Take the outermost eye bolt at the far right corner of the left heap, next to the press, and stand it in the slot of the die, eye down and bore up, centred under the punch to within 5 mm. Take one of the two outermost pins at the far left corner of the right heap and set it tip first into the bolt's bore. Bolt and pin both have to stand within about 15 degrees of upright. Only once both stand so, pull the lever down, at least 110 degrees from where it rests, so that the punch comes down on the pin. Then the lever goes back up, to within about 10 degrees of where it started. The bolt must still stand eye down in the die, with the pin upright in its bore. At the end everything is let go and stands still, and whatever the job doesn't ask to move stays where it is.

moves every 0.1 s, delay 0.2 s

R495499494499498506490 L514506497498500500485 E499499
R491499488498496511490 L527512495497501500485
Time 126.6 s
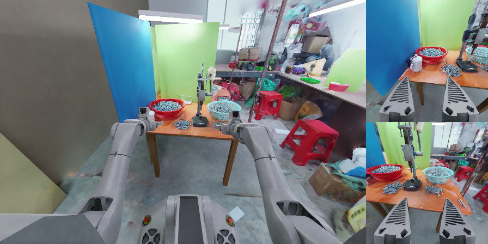C530 R568619435502546589600500497119e554593279 L453612440503542591600498497119e439592282 E500530

R491501486497496511494 L530513494497501500493
R489502485497496512489 L528515493496500500487
R488501484497495513489 L531517493496500500486
R489502485497495512495 L530515494496500500493
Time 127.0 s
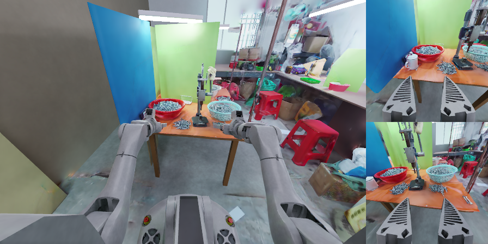C530 R565618432492547588599513502105e555593278 L463616438504545589600498497099e443592283 E500530

R490502485497495512490 L529514494496500500486
R490501484497495513490 L532515493496501500486
R490501485497496511495 L530513494497501500494
R490501485497496511490 L529513494497500500486
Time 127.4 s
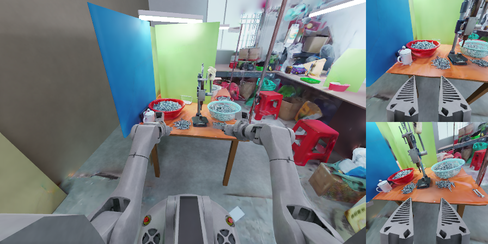C530 R560617426477547585595531508088e557593278 L475622435505550586600498496076e449592283 E500530

R488501484497495513490 L531514493496500500485e509497505
R490501486497496512494 L530512494497501500493e506496506
R489503485497496512489 L528512495497501500487
R488502484497495513489 L532514495496500500486
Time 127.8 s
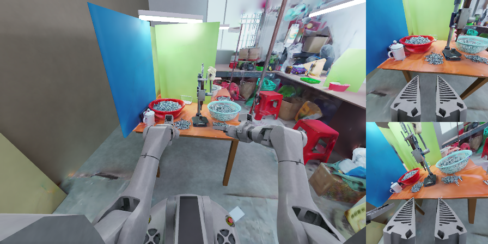C530 R556616421465545582588546512073e559593278 L487628432505554584600497496057e455591284 E500530

R489503485496495512495e512501499 L533511495497501500493
R490502485496495512490e514501499 L532510496497501500486e507494508
R493503484496496512490 L531512495497500500486e505493509
R492502485497496512495 L528510496497500500493
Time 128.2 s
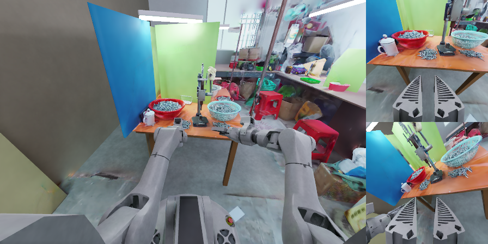C530 R550616415452540578577562516059e561593279 L499634429506559581600497495038e460590285 E500530

R488502483497495514490 L515504499
R487501480496494517490 L508499501
R492503486497496511494 L502498501e491499504
R493503488497496509490e514501496 L502498501e488499504
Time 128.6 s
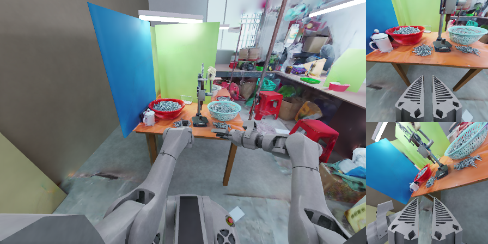C530 R546615409440532573563575519042e565593278 L507638427506561579600498495026e462588288 E500530

R490500486497496511489e516502495 L496498502
R495505487497497510495 L498498502
R498504492498498505500
R497502494499498505490
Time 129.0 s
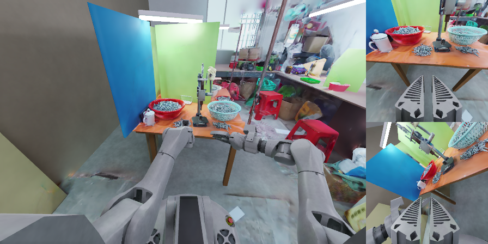C530 R541614404431524568549585519027e569594277 L508638427506561579600497495026e460587289 E500530

R494499493499497506489 Le488499504
R494500493499498506494 Le487498505
R496499494499498505500e512501494 L495499502
R496500494499498505500e515501493
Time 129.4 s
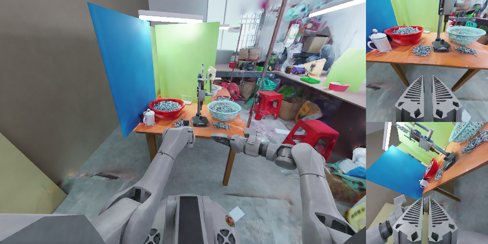C530 R540614401427520566542589519016e571594277 L508637427506561579600497495026e458587290 E500530

R501506495498499504500 L502501499
R499504495498499504500
R498501497
R499500498e505500497 Le493499502
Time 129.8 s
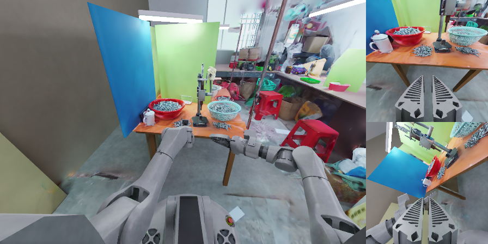C530 R538614399425515564535592519016e575594275 L507637427506561579600497495026e457587291 E500530

Re505501497 Le494499502
R502503500 L497499501
R501503500
R500502500
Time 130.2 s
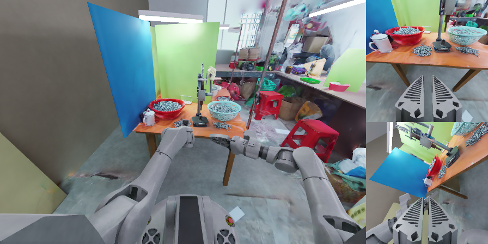C530 R538613398424514563533592519016e576594275 L508637427506561579600497495026e456586291 E500530

hold
hold
B505500500
B510499500
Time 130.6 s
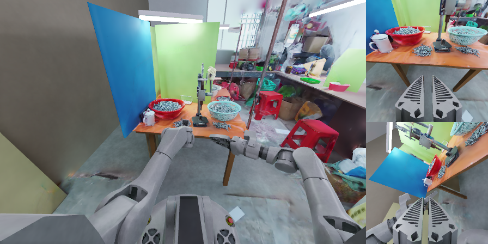C530 R538614398424515563533592519016e576594275 L507637427506561579600497495026e456586291 E500530

B515498500
B519498500
B521498500
B522497500
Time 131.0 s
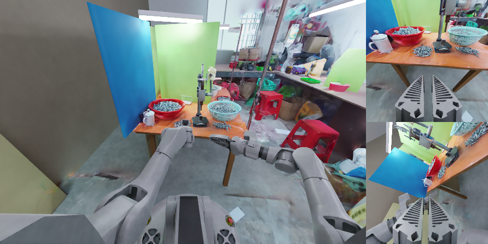C530 R538614399424515563533592519016e576594275 L507637428506561579600497495026e455586292 E500530

B522497500
B522496500
B522496500
B522496500
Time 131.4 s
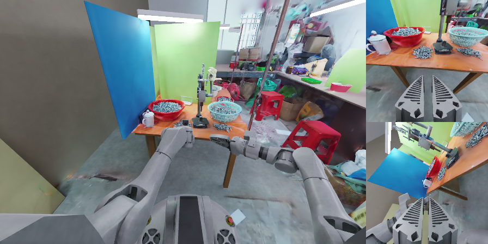C530 R535612403423515563533592519016e575593279 L505636432505561579600497496026e454585295 E500530

B522496500
B522496500
B522496500
B522496500
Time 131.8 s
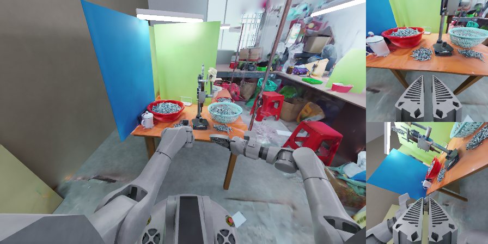C530 R538614402423515562533592519016e578594278 L507638430505561579600497496026e457587294 E500530

B522496500
B522496500
B522496500
B522496500
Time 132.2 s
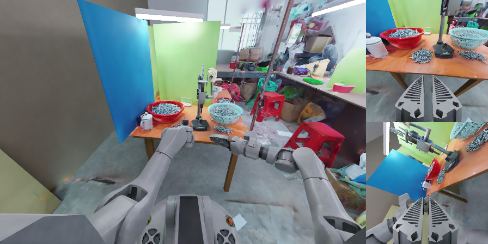C530 R535611404423515562533592519016e576591281 L505634432504561579600497497026e455584295 E500530

B522496500
B522496500
B522496500
B522496500
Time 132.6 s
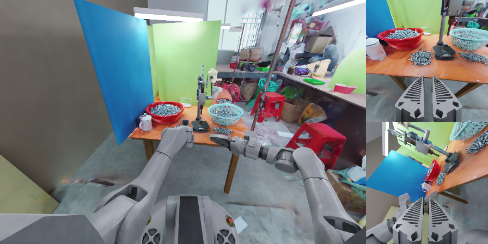C530 R534614404424515563533592519016e574594280 L504637433505561579600497495026e453586296 E500530

B522496500
B522497500
B522497500
B522497500
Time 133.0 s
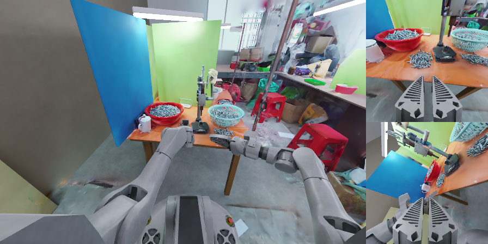C530 R535613401422515561533592520016e576594278 L504637429504561579600497497026e455586292 E500530

B522496500
B522496500
B522496500
B522496500
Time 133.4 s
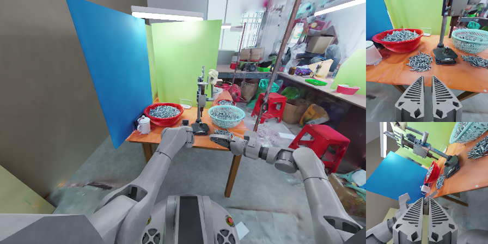C530 R538616402423515563533592519016e578596279 L508640431505561579600497496026e457589295 E500530

B522496500
B522496500
B522496500
B522496500
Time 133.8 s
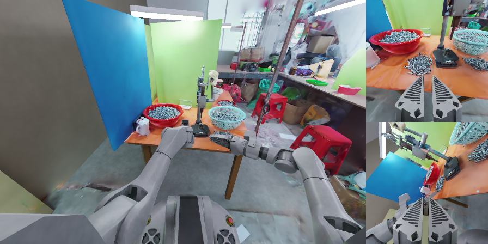C530 R537614403424515563533592519016e576594279 L507637432506561579600497495026e455586296 E500530

B522496500
B522496500
B522496500
B522496500
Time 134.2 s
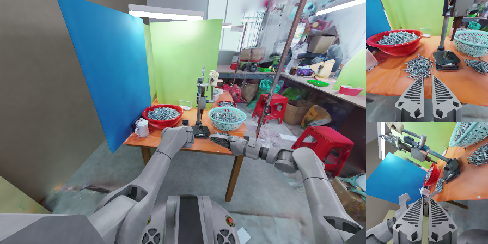C531 R537617401423515563533592519016e577597277 L507640430505561579600497496026e456589293 E500530

B522496500
B522496500
B522496500
B522496500
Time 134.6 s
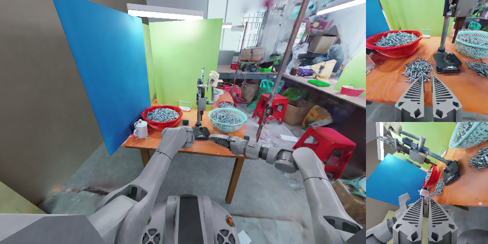C530 R537613401423515562533592519016e577593278 L507636430505561579600497496026e456585293 E500530

B522496500
B522496500
B522496500
B522497500
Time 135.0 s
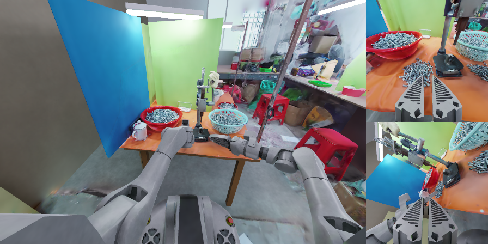C530 R535608404424515563533592519016e574588281 L505632433505561579600497495026e453581297 E500530

B522497500
B522497500
B522496500
B522496500
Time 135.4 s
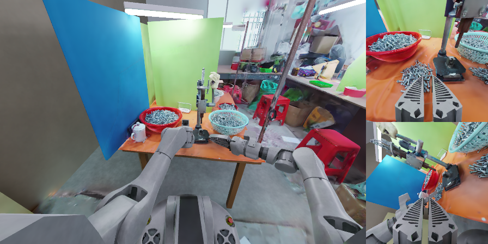C530 R538613404422515561533592520016e580594282 L507637433504561579600497497026e458586295 E500530

B522496500
B522496500
B522496500
B522496500
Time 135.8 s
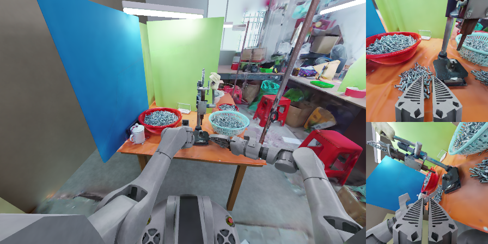C530 R534612400423515563533592519016e574592277 L503636429505561579600497496026e453585293 E500530

B522496500
B522496500
B522496500
B522496500
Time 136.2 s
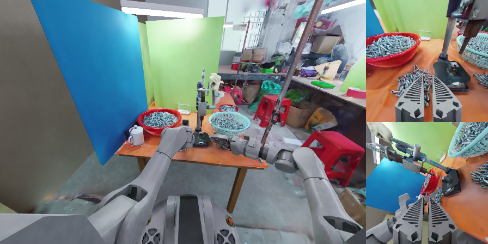C530 R536609399423515562533592519016e576589276 L505633428505561579600497496026e455582291 E500530

B522496500
B517497500
B512497500
B507498500
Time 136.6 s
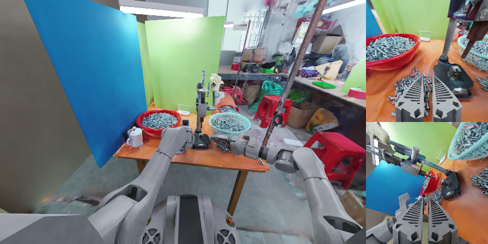C531 R535616402424515563533592519016e573597278 L505640431506561579600497495026e452589295 E500530

hold
hold
hold
hold
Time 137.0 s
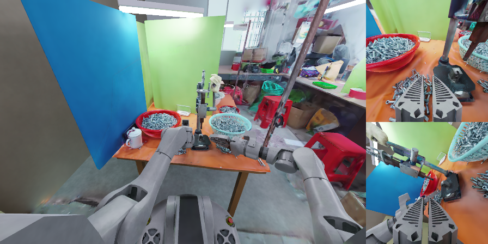C530 R538614402423515562533592519016e579595279 L507638430504561579600497497026e458587294 E500530

L501504506
L501507512499501500500
L501507516498501499495
L500506517498500499495
L501506517498500500495
L503506517498500500495
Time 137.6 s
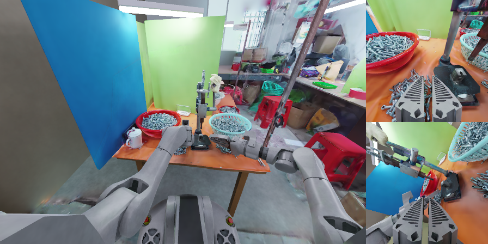C530 R538614402423515562533592519016e579595279 L507641434505563578600497496023e458583298 E500530

L502505517498500499495
L501503515499500499495e497480519
L501502511499500499495e496484515
L495501508500499500495
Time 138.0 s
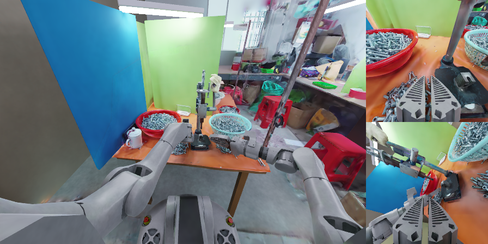C530 R538614402423515562533592519016e579595279 L508645439505566575600497496015e459577304 E500530

L499501504
L501502502
L502502501
L502502501
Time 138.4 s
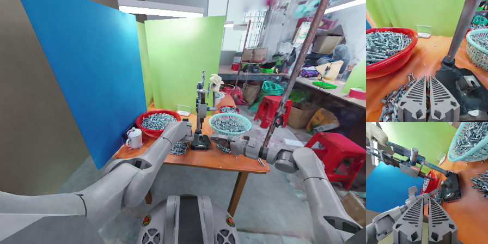C530 R538614402423515562533592519016e579595279 L507646442505566575600497497010e458574308 E500530

L502504502
L502504502e497495505
L501504502e496495505
L497505502
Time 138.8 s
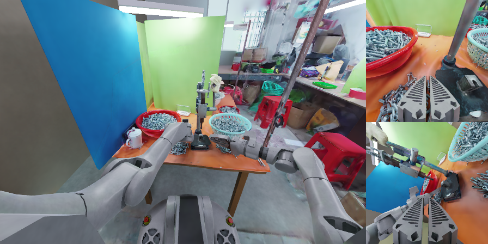C530 R538614402423515562533592519016e579595279 L508647442505566575600497496009e458573308 E500530

L499506501
L501503501
L501502500
L501502499500501500495
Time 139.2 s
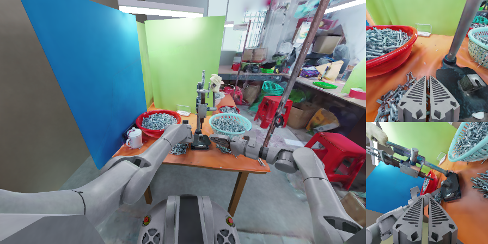C530 R538614402423515562533592519016e579595279 L507648443505566575600497497009e457572309 E500530

L501502499500501500495
L501502499500500500495
L501502499500500500495
L501501499500500500495
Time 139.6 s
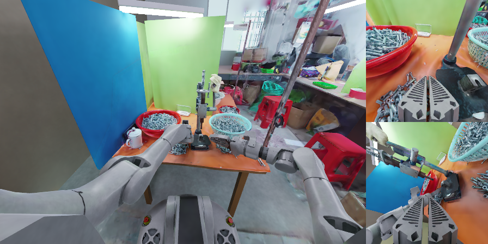C530 R538614402423515562533592519016e579595279 L507648443505566575600497496005e457572309 E500530

L500501500500500500507
hold
hold
hold
